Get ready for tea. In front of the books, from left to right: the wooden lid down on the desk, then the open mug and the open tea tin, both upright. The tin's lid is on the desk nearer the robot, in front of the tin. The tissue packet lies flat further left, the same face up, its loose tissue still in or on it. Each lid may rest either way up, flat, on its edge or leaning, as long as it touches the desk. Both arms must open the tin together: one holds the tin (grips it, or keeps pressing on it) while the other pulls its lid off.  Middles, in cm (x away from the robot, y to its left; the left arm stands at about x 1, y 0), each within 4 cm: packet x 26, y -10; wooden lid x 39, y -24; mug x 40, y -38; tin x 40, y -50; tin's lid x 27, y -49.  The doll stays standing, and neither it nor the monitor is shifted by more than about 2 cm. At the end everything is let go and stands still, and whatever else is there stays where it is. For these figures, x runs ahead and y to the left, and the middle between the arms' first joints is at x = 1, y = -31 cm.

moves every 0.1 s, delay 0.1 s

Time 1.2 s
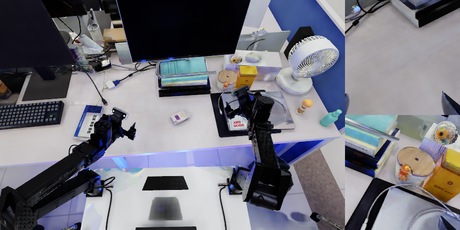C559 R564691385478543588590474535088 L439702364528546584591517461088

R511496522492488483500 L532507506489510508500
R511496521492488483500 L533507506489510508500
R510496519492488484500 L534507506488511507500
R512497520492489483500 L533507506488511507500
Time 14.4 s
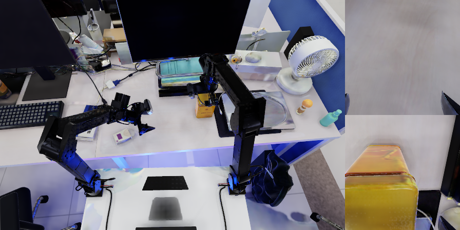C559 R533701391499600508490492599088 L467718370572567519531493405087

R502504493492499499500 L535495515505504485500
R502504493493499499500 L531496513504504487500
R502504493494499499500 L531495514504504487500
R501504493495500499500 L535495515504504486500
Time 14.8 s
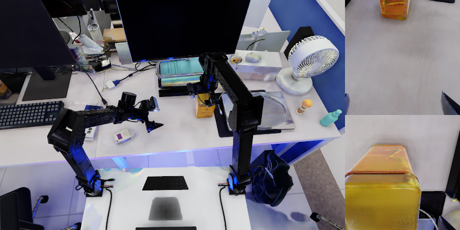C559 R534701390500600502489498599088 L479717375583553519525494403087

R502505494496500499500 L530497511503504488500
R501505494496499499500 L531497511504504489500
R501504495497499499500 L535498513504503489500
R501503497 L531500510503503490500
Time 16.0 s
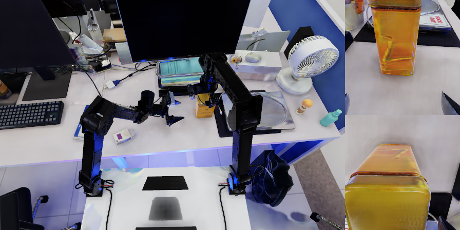C559 R534702389501600499489501599088 L505718386595528515517497401087

L510502502501501497500
L510502502
L509501502
L505501502
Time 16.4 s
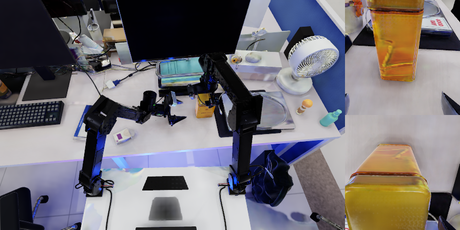C559 R534702389501600499489501599088 L508718386596525514516497401087

L503501502
L502502501
L502502501
L501502501
L501502501
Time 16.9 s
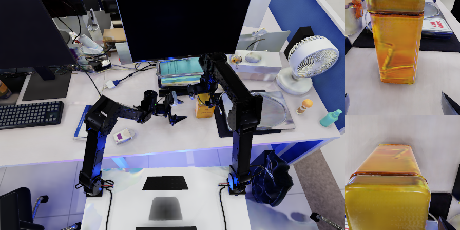C559 R534702389501600499489501599088 L508718387596525514515497401087

hold
hold
hold
hold
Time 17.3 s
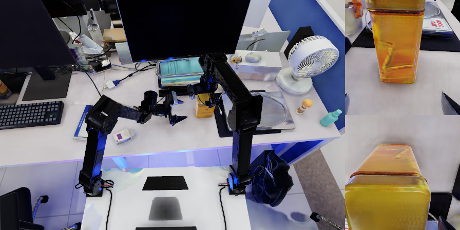C559 R534702389501600499489501599088 L508718387596525514516497401087

hold
L509502501501502499500
R499501500500501500500 L517502502501503499500
L525503502500505500500
R499502500500502500500 L528504502500505500500
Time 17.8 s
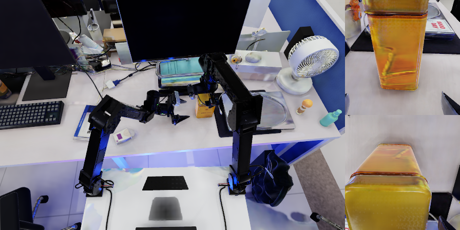C559 R534702389501600499489501599088 L512719388596524513514498401087

R498502500 L528505501499504501500
R498502500 L527506500499503501500
R498501501 L525503501
L522503501
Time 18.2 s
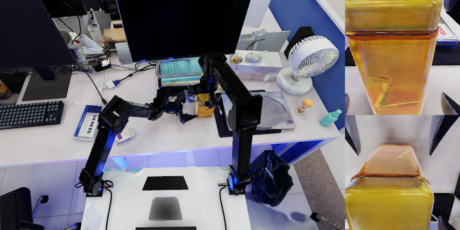C559 R534702389501600498490502599088 L523720389597523508509499400087

L518502501
L515502501
R499500501500501500465 L508502501498500501463
R499500501500501500465 L502502500498500501463
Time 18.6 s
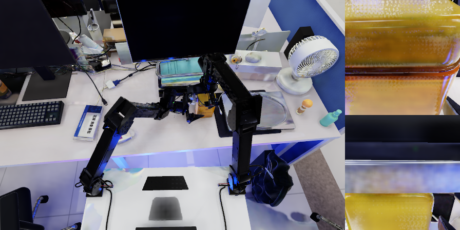C559 R534703389501600498491502600082 L531720390597523508508499400081

R500500500500501500477 L499502500499500501476
R500500499500500500491 L499501501500500501491
R500500499500500500491 L499501501500500501491
R500500499500500500491 L499501501500500501491
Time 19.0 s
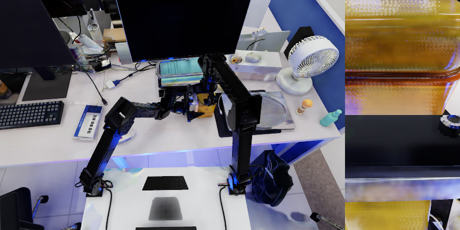C559 R534703389501600499491501600062 L531720389597524507508498400060

R500498499
R500497499
R500495499
R500492500
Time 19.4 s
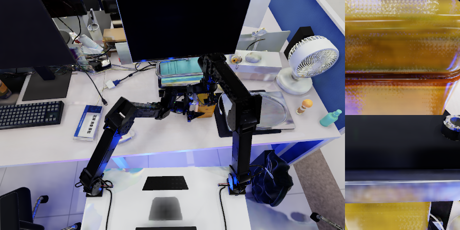C559 R534702389501600498491502600062 L531720389597524507508498400060

R500488500
R500487500
R500490499
R500492500
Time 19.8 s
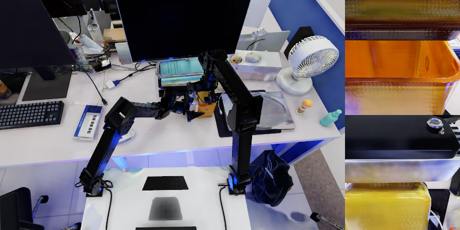C559 R534698389501600499491501600062 L531720389597524507508498400060

R500495500
R500495500
R500494500
R500493500
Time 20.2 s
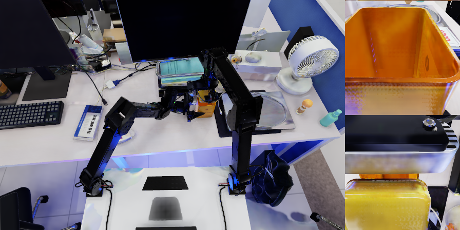C559 R534696389501600499491501600062 L531720389597524507508498400060

R500495500
R500498500
hold
hold
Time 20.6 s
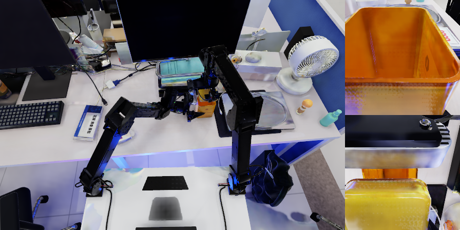C559 R534694389501600499491501600062 L531720389597524507508498400060

hold
R499499495500496500490 L500501500500500500528
R498499489500492500490 L500501500500500500528
R497498481500486500490 L500498499500500499519
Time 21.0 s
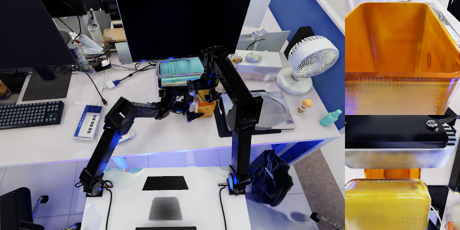C559 R533695388502600498489503599062 L531721390596526508509497400077

R497496477501482501490 L501496499
R497496475501479501490 L492495499
R496497474501477501490 L483493499
R496501476501477501490 L471492497502501499500
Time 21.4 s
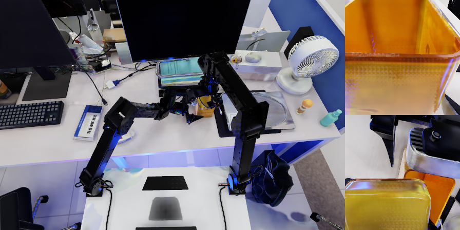C559 R533694378502600497468503595062 L529723389596526508509497400087

R496504479501478501490 L465489497503500499500
R497504487501485501490 L475491497503501499500
R497508489502485501490 L476491493506500501500
R498512487502482501490 L471491487508499504500
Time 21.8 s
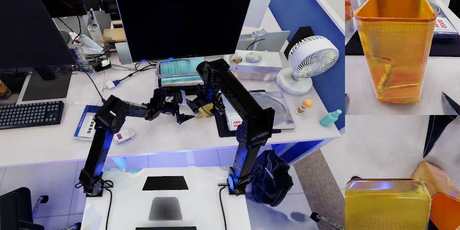C559 R532695371502600497447503585062 L517721388596527510510498401087

R498509490501485500490 L477491491507499503500
R498511491501484500490 L477492491510496506500
R498516489501482500490 L472495485512494510500
R499511491501486500490 L480494488510496508500
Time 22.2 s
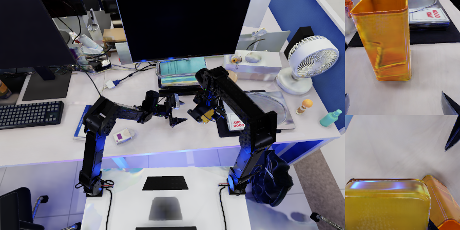C559 R532700366501600498431503573062 L507718383593532516513509401087

R499510492501486501490 L480493489512496508500
R499513491502483501490 L473496484513495511500
R498511492501487500490 L481496487510496509500
R498512493501485500490 L482495488511496509500
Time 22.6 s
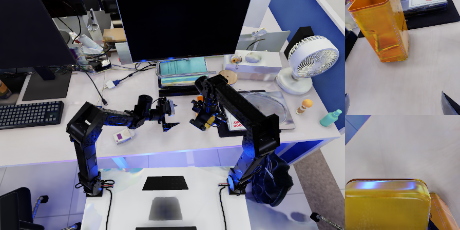C559 R531705362501600498419502559062 L498715378588540526517526405087

R498517492501481500490 L476497484512494511500
R499522493501478500490 L473495482515493513493
R499524497501477501490 L474495484517493514493
R500525501502477501490 L475497484516493514491
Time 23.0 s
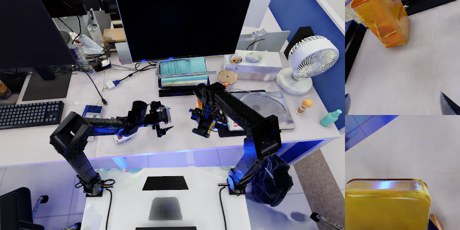C559 R531712358502600497408503540062 L490713372579547539518543412083

R500527502502478501490 L477497485515493513494
R499528502501481500490 L477497485515493513491
R499529502501484500490 L475496485515493514493
R500526502501488500490 L474496485516492514491
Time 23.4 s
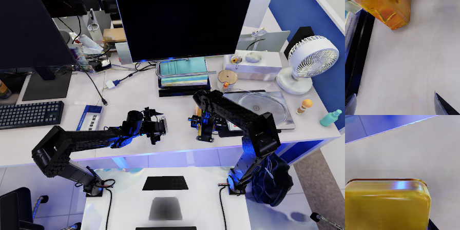C559 R531721358501600498402502518062 L482711366569549553516561422074

R500523502501492500490 L474497485516492514494
R500516502501496500490 L474497485516492514491
R501511502 L474496485516492514494
R501505501501499500521 L474495485516492514491
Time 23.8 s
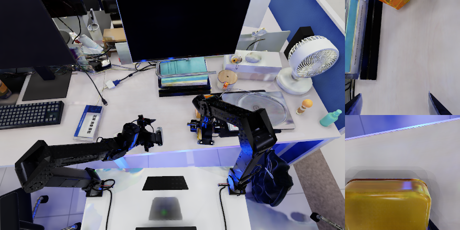C559 R531729359501600499400501508062 L472708358554547570508580440061

R501502501500499500521 L473496485516491514493
R501501500500499500515 L474496486515491514491
L474496486515492514494
R501491500 L478496489512493511494
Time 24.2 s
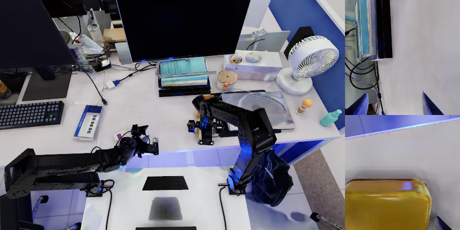C559 R531730359501600499400501507082 L463706352540539583498591458050

R502483500 L482497492510494509500
R502477500 L490499496505496505500
R503478498 L495500499502497502500
R503481497 L498500501
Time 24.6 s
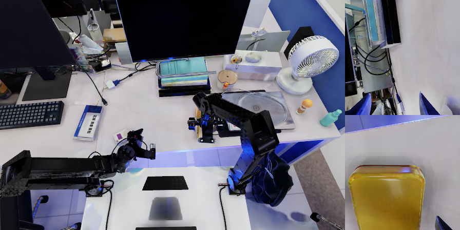C559 R531724359500600500400500507082 L458705349532534589491594468046

R502484498
R502489498
R502491499
R502492499
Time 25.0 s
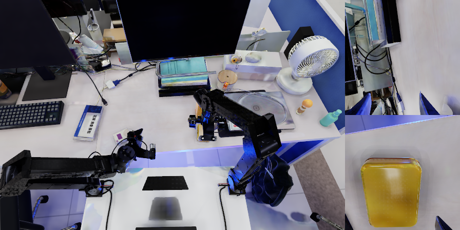C559 R531719359500600500400500507082 L458705349531534589490594468046

R501491499
R501491499
R501491499
R501493499
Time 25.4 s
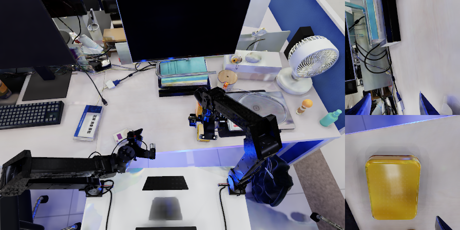C559 R531716359500600500400501507082 L458705349531534589491594468046

R501496499
R501498499
hold
hold
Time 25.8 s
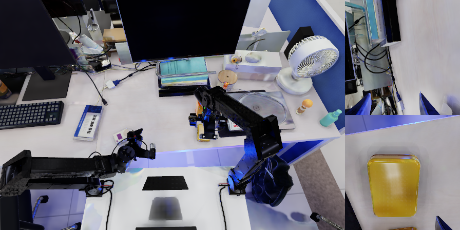C559 R531715359501600499400501506082 L458705349531534589491594468046

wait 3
R508494503
R516489506
R526482510500500500490
R531477511499499500490
R535474514499499499485
